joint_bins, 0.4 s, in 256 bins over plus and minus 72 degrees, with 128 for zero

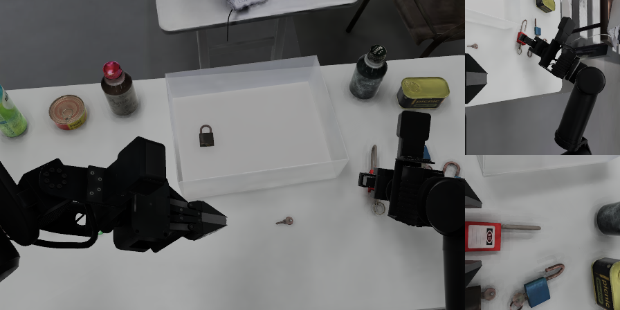R joints -12 -2 -8 -98 -28 77 -29, 501 -281 49, 48 -12 -87, -25 -97 0, 57. L joints -55 67 -64 -128 53 29 -39, 354 58 307, -2 -83 -56, -100 3 -1, 0. Camera 142 55 870, 48 -5 -88, -11 -99 0

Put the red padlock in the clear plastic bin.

128 128 128 128 127 128 127 138 128 128 128 128 129 128 128 0
